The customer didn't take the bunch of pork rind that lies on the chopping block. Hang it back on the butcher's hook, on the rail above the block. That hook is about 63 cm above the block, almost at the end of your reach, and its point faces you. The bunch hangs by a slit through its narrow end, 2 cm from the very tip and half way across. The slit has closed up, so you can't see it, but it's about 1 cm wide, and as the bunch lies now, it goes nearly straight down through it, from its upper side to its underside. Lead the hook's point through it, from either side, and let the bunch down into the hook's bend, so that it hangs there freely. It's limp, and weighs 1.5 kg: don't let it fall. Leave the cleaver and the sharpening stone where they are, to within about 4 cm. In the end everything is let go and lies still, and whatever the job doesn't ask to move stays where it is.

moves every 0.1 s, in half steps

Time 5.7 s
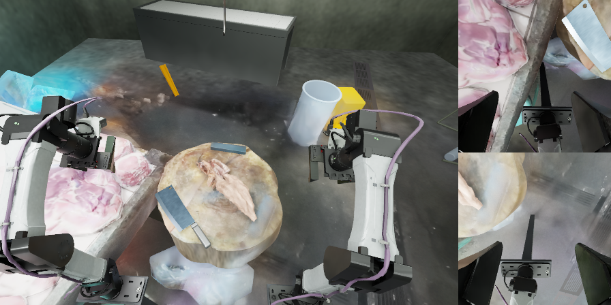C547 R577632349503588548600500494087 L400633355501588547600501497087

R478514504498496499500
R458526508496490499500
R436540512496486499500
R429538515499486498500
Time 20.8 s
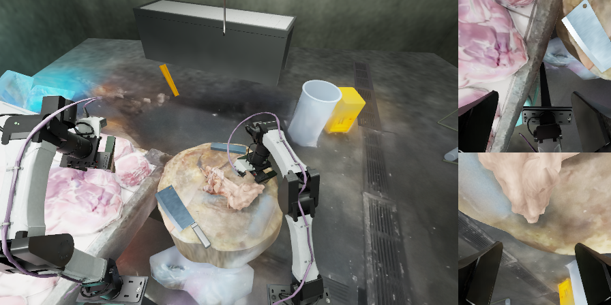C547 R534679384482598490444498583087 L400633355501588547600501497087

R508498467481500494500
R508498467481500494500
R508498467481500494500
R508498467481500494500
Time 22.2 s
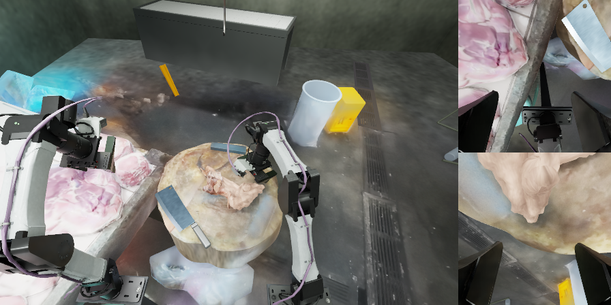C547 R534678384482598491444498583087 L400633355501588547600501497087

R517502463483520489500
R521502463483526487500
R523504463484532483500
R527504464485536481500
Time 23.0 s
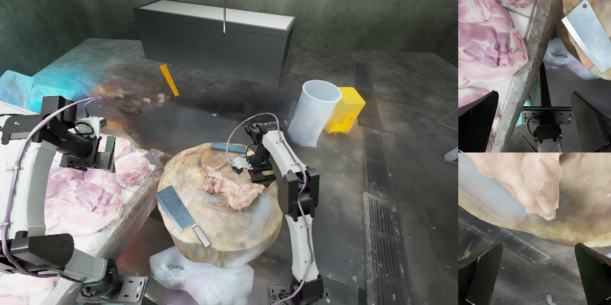C547 R537680381487599489472507596087 L400633355501588547600501497087

R522494473499556475500
R521492479503560476500
R518488482507562475500
R519486487511564476500
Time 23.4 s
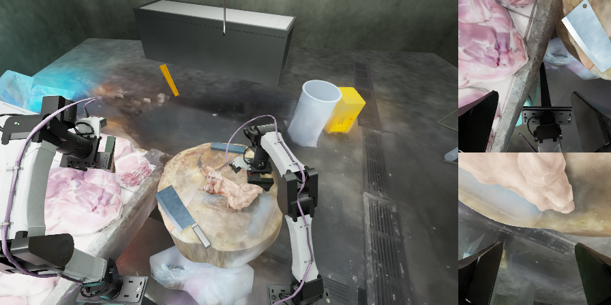C547 R539681377495599488499512599087 L400633355501588547600501497087

R515484492518568476500
R511482497521570477500
R507478504528572477500
R502478513533574479500
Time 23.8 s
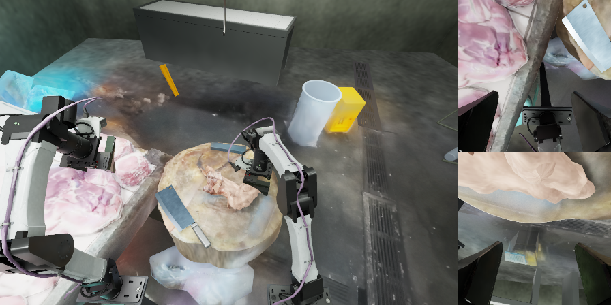C547 R541682373503599486532512594087 L400633355501588547600501497087

R501480517539576480500
R497482524543576481500
R494484534549578483500
R488488547555578483500
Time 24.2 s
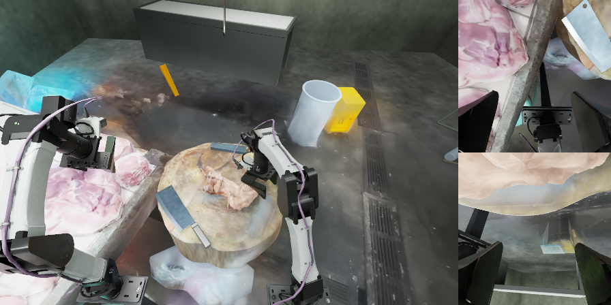C547 R543681368512598486563504578087 L400633355501588547600501497087

R484492554559578484500
R480496561562578487500
R479496565566578488500
R478496568568580489500
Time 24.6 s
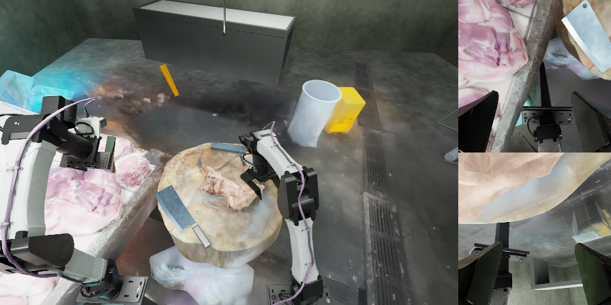C547 R543682366519598489583490555087 L400633355501588547600501497087

R477496570570578489500
R476496574571578492500
R475498576573576494500
R476496581574574495500
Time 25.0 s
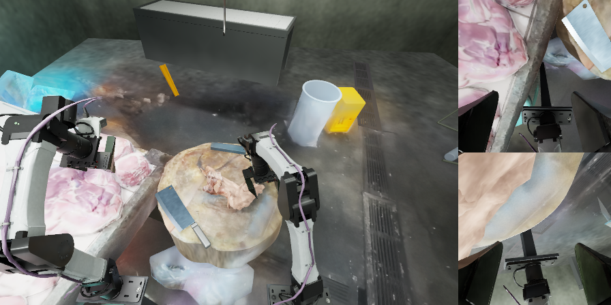C547 R542683367526596494595476521087 L400633355501588547600501497087

R476496582576572495500
R475494584576572497500
R475492586576570497500
R476490589575566499500
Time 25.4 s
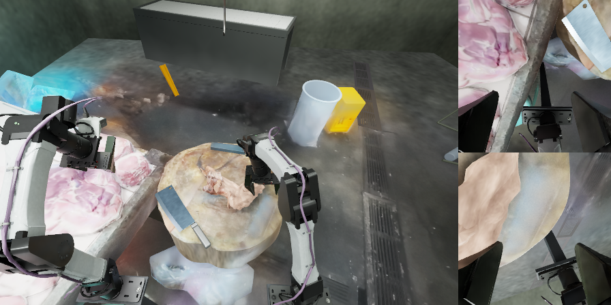C547 R541684368533595500593468482087 L400633355501588547600501497087

R478490589575564501500
R478488587575560501500
R480484590575558501500
R480482590574554503500
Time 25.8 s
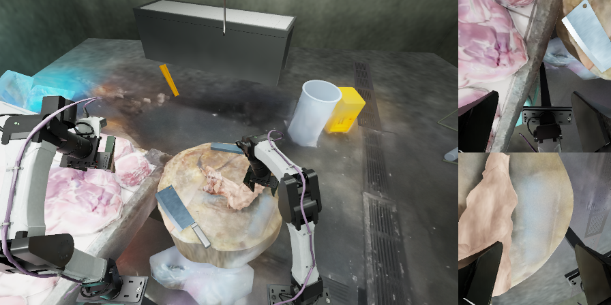C547 R540685369537593503584468457087 L400633355501588547600501497087

R479482592574550503500
R479482592572546504500
R479482594571542506500
R479482592569540506500
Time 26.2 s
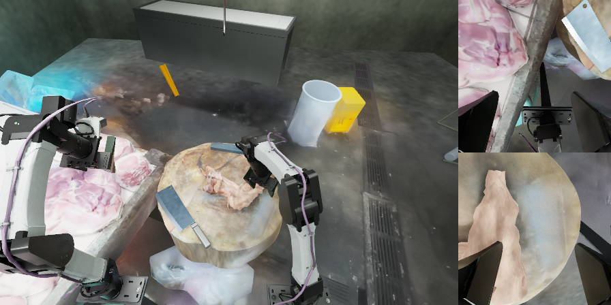C547 R540685371541591507571473435087 L400633355501588547600501497087

R479480592567536507500
R478478589565530507500
R479478586561524505500
R480476582557520504500
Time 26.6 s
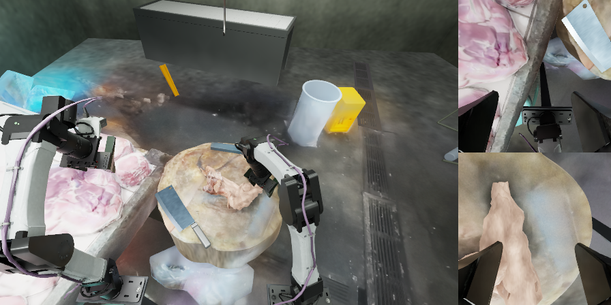C547 R540686373543590509562478424087 L400633355501588547600501497087

R481474580555514506500
R484474577551510505500
R484474575548506506500
R484472575546506505500
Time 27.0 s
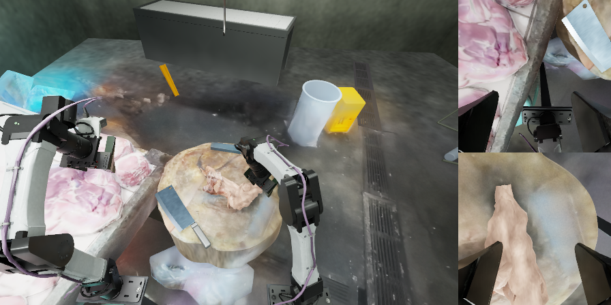C547 R539686374544589511559481421087 L400633355501588547600501497087

R485472573546504505500
R483474570543502504500
R483482564536502504500
R482492559529502507500
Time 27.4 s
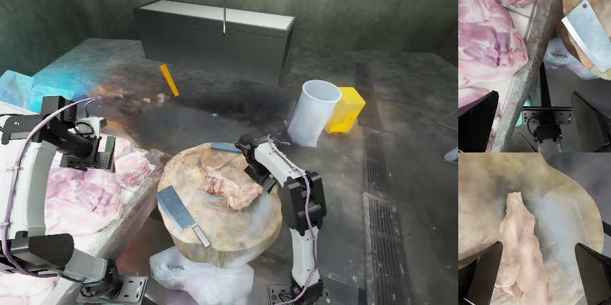C547 R539682377545587520558489419087 L400633355501588547600501497087

R483500549523500507500
R486502542519500508500
R488502532513500506500
R491500524509500505500
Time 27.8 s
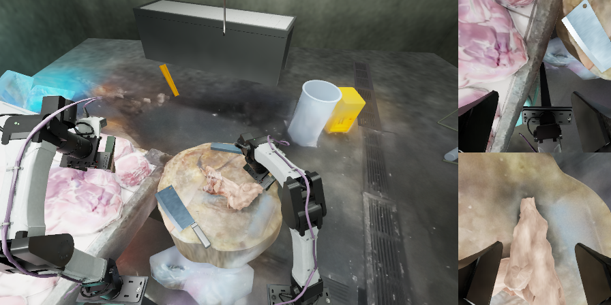C547 R538682381543587525557495418087 L400633355501588547600501497087

R493500517505500504500
R495500511
R498500506
R499502504
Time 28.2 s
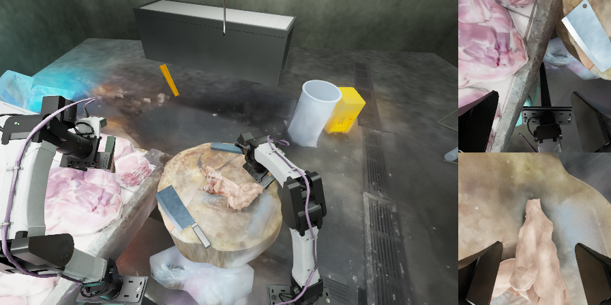C547 R538682382543586527557498418087 L400633355501588547600501497087

hold
hold
R496514501487498496500
R494530500473496492500
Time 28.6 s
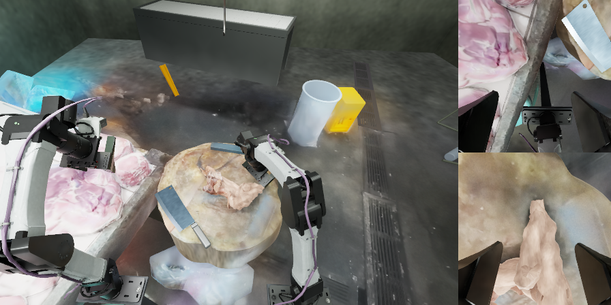C547 R537681384542586528557499418087 L400633355501588547600501497087

R495554490458494486500
R499578466445494482500
R505580447447494482500
R507564442454494486500
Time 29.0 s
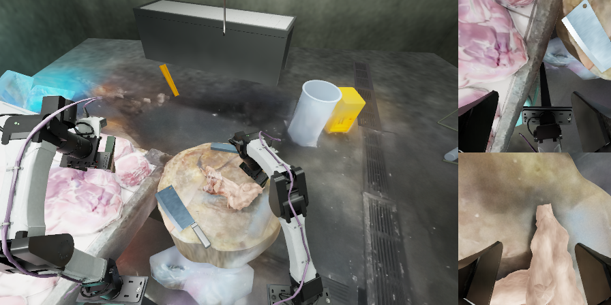C547 R536690387547587516557484419087 L400633355501588547600501497087

R504548443464494489500
R501534454471494493500
R497534460476494495495
R499534462478494496495
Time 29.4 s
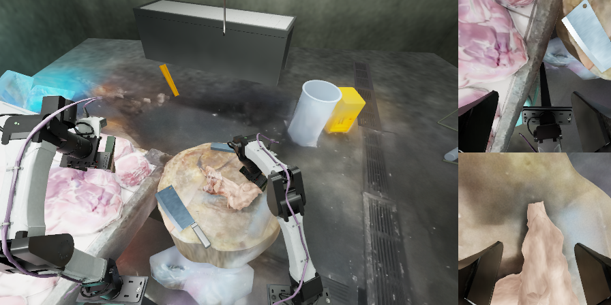C547 R536693385549586511557478421084 L400633355501588547600501497087

R499536460480494496500
R499540460480494496500
R498540464482494497493
R496534472485496500493
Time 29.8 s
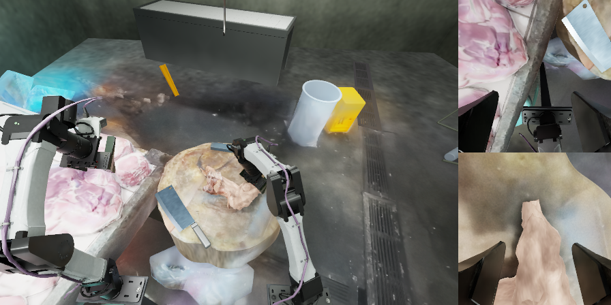C547 R536696383550586509557475422080 L400633355501588547600501497087

R496532472485496500490
R496528472485496500494
R496526472485496500460
R495524474485496500460
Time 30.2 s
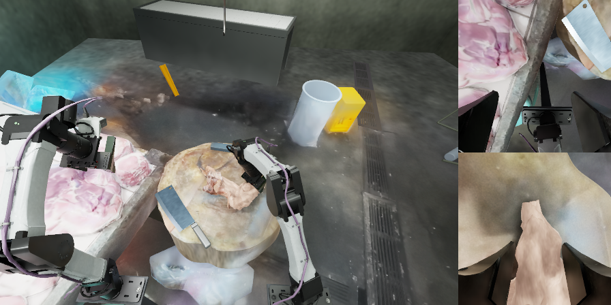C547 R536697383550586509557475422056 L400633355501588547600501497087

R495522474485496500460
R495522476487496500460
R495522476487496500460
R495522476487496500460
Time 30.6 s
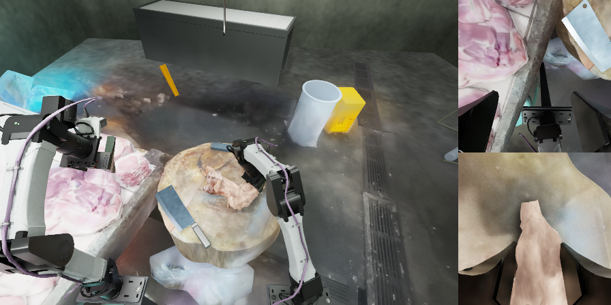C547 R536697382550586509557474422050 L400633355501588547600501497087

R495522476487496500490
R495520476487496500490
R495520476487498500490
R495520476487498500490
R495520476487498500490
R495520476487498500490
R495520476487498500490
R494520477487498500490
R496520478487498500490
R496520478487498500490
R496520478488498499490
R496520478490498499490
R496520478488498499490
R496514484487498500521
R498508491487498500521
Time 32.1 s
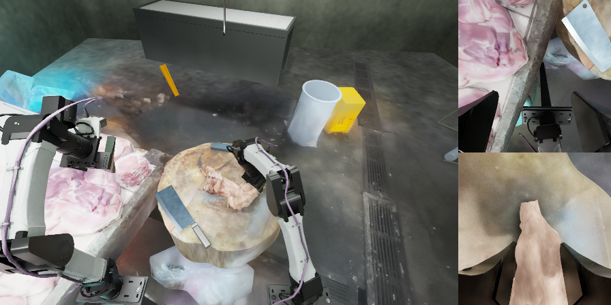C547 R536698382550586508558474422060 L400633355501588547600501497087

R493506489480500511519
R493496488473504521500
R495490482471508527500
R495492476468510530500
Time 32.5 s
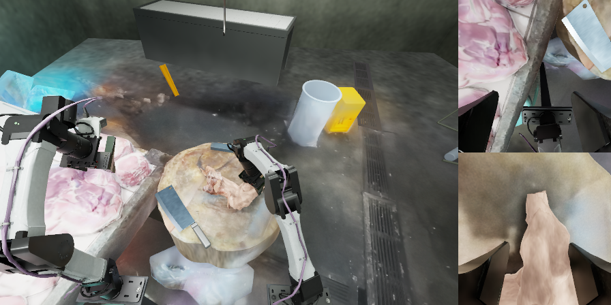C547 R534699382541591500559473424070 L400633355501588547600501497087

R491494474471510527500
R493498475478506518500
R497500476482504511500
R500498479488502507460
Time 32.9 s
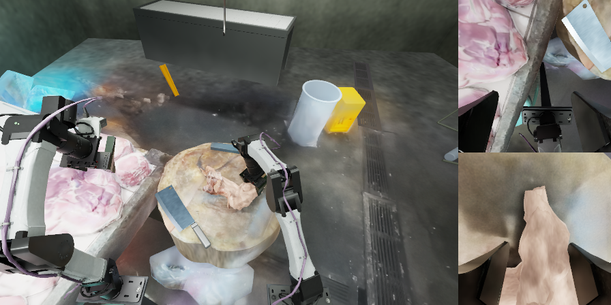C547 R533699381534594493559473424070 L400633355501588547600501497087

R503498482488502505460
R498502493494504507460
R495502494496504505460
R495502494496504505460
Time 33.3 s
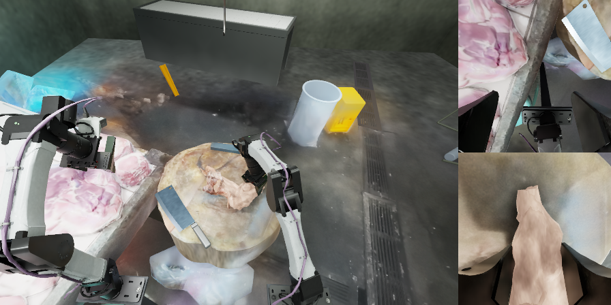C547 R534699380535593490559470425051 L400633355501588547600501497087

R495502494496504505460
R495502494496504505490
R495500494496502505490
R495500494
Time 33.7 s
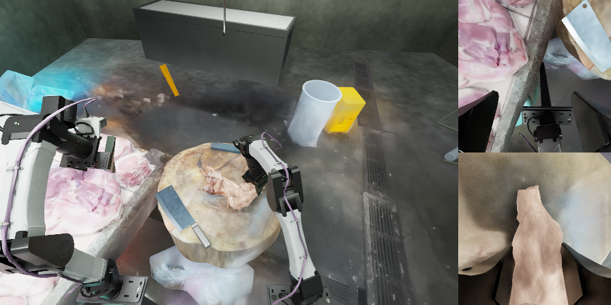C547 R534699379533594489559471425051 L400633355501588547600501497087

R495500496
R495500496
R495500496
R495500496
R495500496
R495500496
R495500496
R497500497
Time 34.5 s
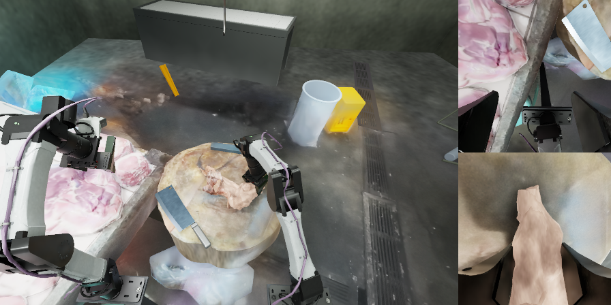C547 R534699379533594489559470425051 L400633355501588547600501497087

R497500497
R497500497
R497490497504500495490 L508494502503504497460
R497482497509498490490 L516488503506506495460
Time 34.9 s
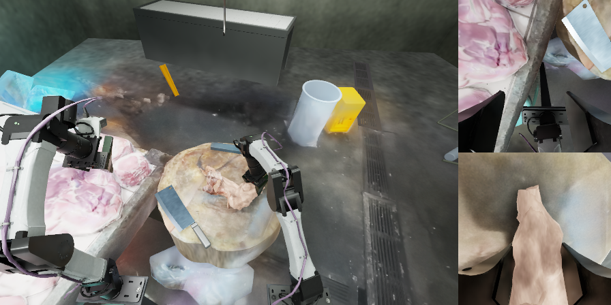C547 R534699379533594489559470425051 L400633355501588547600500497060

R496468499518496482490 L534478506513512491460
R496454499524492474490 L547468510519518487460
R496436501537488467490 L557456511526522483460
R494420505546486464490 L561446514530524482478
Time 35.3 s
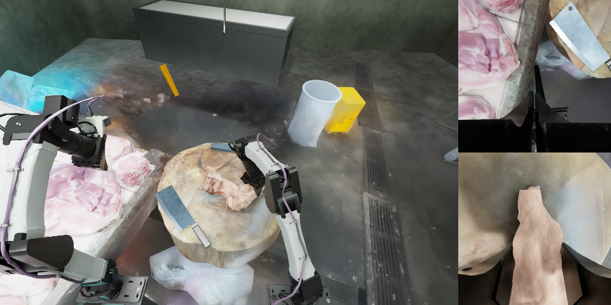C547 R533698377542591494559468426051 L405632355509586549599495490001

R496408513554482464490 L563440514533524480500
R499396525561480464490 L564440515533526480500
R504390535565476465490 L564440517535526481500
R507386542568476466490 L564438517535526481500
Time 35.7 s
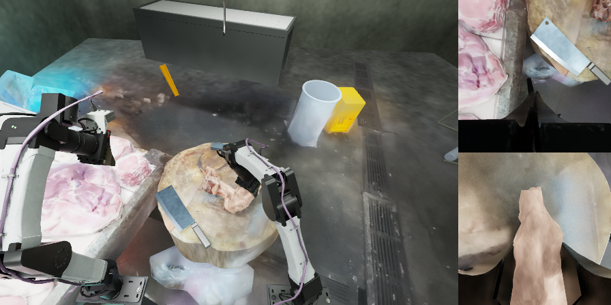C547 R529694374552585508562469428049 L412627357520580556597489480000

R508382544572474467490 L564436517535526481500
R507378548576472468490 L564438515533526480500
R506372550578472469490 L566438515533526479500
R505366554580470469490 L566436515535524479500
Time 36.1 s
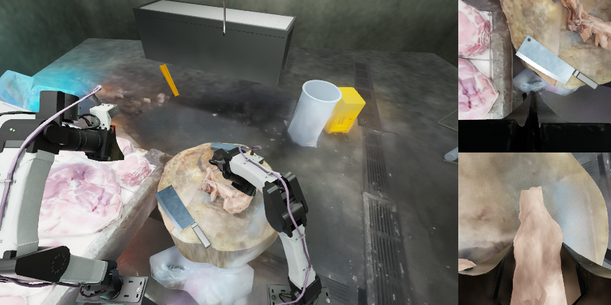C547 R526688373557575533570476433049 L422621359534570562593484466000

R506360558581470472490 L565434513535524479500
R505354560585472473490 L565438513533524479500
R511362562575482478490 L549454512524518482500
R509352563579484480490 L549458512522518482500
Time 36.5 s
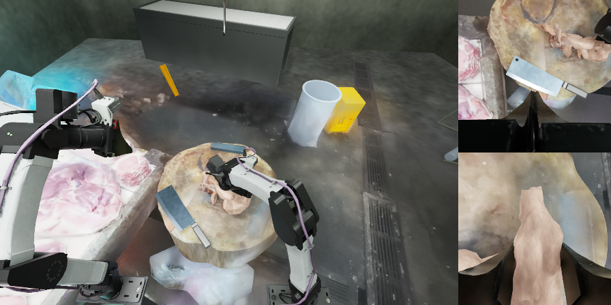C547 R524684372554565553580480443049 L429615360545560566588482456000

R515360563572492484490 L535466508519514487500
R518364559568500489490 L528472504515510490500
R512352558574496489490 L534464504519514487500
R515354555572500490490 L531466501516512488500
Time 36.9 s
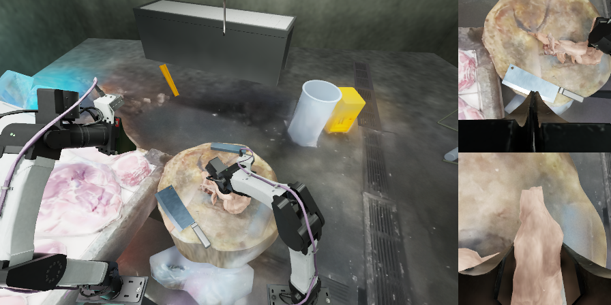C547 R523682374551560562585480451048 L432613362550555567585481451000

R516356553571504494490 L527470500515510490500
R518360551564512496490 L519476499511506493500
R521364550563516500490 L515478498511506493500
R513346548574506497490 L529468502515512490500
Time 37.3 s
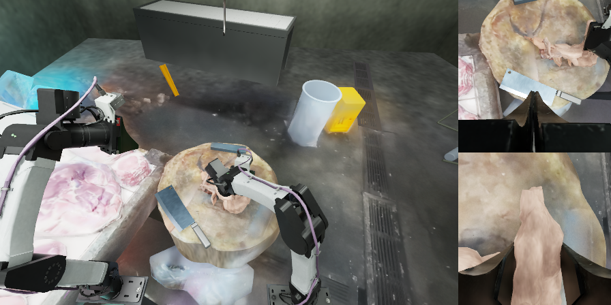C547 R522681374549557566586479454048 L434612362552553567584480450000

R513348548574506497490 L527468502515512490500
R514352546571510500490 L523474500513508491500
R518360545562516502490 L513482500508504494500
R514352544571510500490 L527476502513510491500
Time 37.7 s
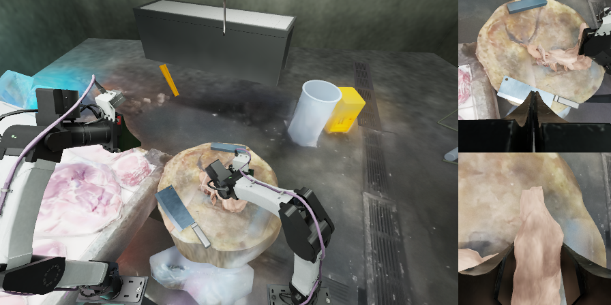C547 R521678376545550574589481459048 L436609362556548567582480446000

R515356540568510501490 L525476501513510491500
R516358536567514505490 L521478500511508493500
R510342538574510505490 L529470502515512490500
R513346535571514506490 L525472501513510491500
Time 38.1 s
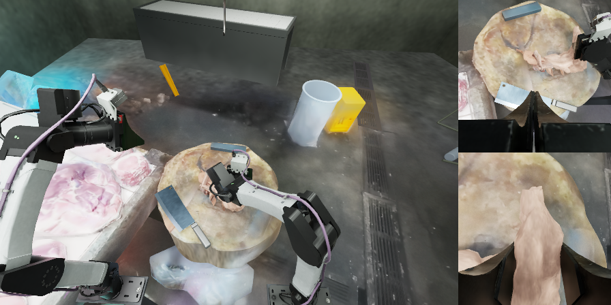C547 R520676377541545579591481464048 L439608363559545567580480443000

R516350532566518509490 L521476500512508493500
R520356531559524511490 L511482499508504494500
R514342529569516512490 L525474501513510491500
R517344526569516514490 L523476499513510491500
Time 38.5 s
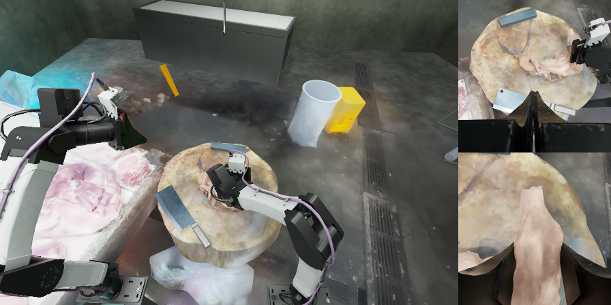C547 R518674378537539584593480468048 L441606363562542566577480440000

R520348523566520517490 L521478500511508493500
R523354521559526519490 L511480497508506494500
R527360521555528520490 L509482498507504496500
R518336518565520519490 L523472499513510491500
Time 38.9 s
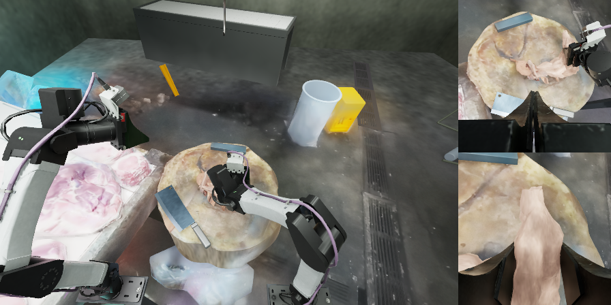C547 R516671379533533589594480473048 L443605364565539565575480437000

R518338516565520519490 L523474500513508491500
R523346515561522520490 L519478499511508493500
R531360513554528522490 L509486498507504496500
R528346512560522522490 L520478502512508493500
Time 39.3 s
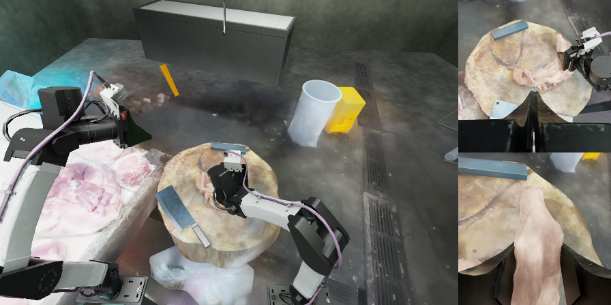C547 R513667380528526592595482476048 L445603364568535565573480435000

R531352509558522521490 L520480502510508495500
R536358506554524522490 L516482501508508494500
R527336506558522521490 L520476502511510493500
R532344505555524525490 L518480503510508495500
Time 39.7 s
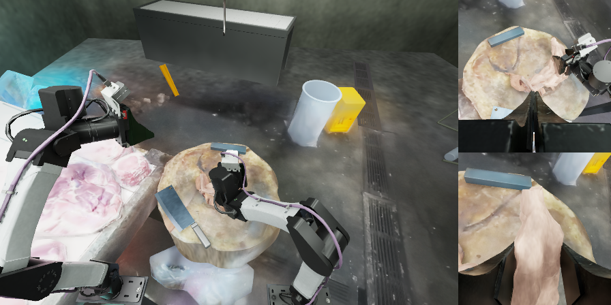C547 R511663381523518596596480480048 L448601364571530563570481431000

R534350504553526526490 L514486502507506496500
R541362502547528531490 L510492503505502497500
R532342503556524531490 L518488503508506494500
R533346501554524530490 L518488503508506494500
